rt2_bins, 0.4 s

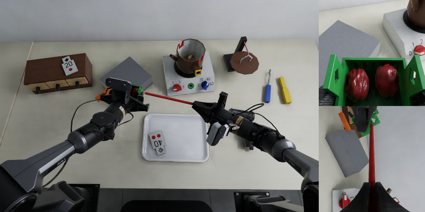R 298 -91 204, 53 83 -19, 49 -11 87, 7. L 352 134 177, 78 -18 -60, -22 -98 0, 68. Camera 0 -1 855, 41 5 -91, 5 -100 -3

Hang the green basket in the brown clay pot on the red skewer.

0 128 128 128 128 128 128 255 126 121 125 128 128 130 90
